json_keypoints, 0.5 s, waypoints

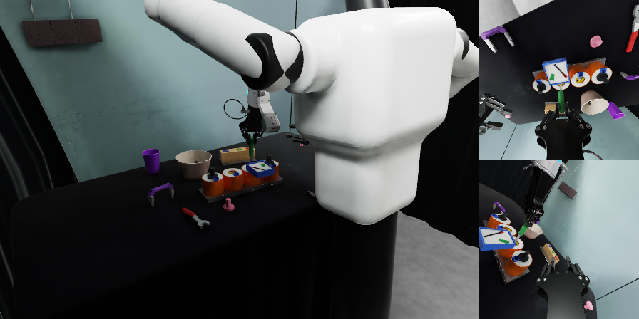R 428 -173 173, 83 56 -5, 44 -59 68, 30. L 428 -8 166, 29 -6 -96, 20 98 0, 15. Camera -438 532 525, 80 -46 -39, -50 -87 -1
{"right": {"points": [328.0, -240.2, 179.2, 416.6, -158.7, 155.9, 438.5, -188.1, 189.9]}, "left": {"points": [393.4, -1.3, 281.1, 431.5, 9.1, 166.4, 424.6, -25.0, 166.4]}}

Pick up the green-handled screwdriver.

{"right": {"points": [328.0, -240.0, 179.3, 416.3, -158.2, 155.7, 438.6, -188.1, 190.3]}, "left": {"points": [393.8, -12.4, 281.5, 427.0, 2.9, 166.7, 429.9, -16.9, 166.7]}}
